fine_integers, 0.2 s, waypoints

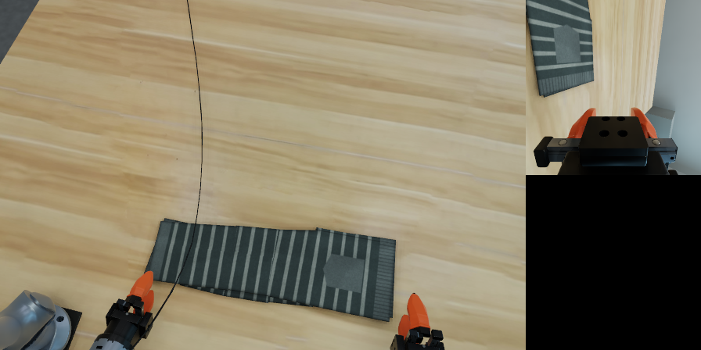R 152 -221 178, 84 4 -53, 53 2 85, 45. L 114 219 100, 85 -4 -53, 53 -2 85, 45. Camera 28 -7 918, 38 8 -92, 20 -98 0
15158,-22051,17808,15873,16468,9120,4459,11371,21905,10021,16376,15618,8672,4482

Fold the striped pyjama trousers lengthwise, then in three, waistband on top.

15336,-22124,18295,15857,16473,9157,4556,11270,21905,10229,16384,15631,8651,4550
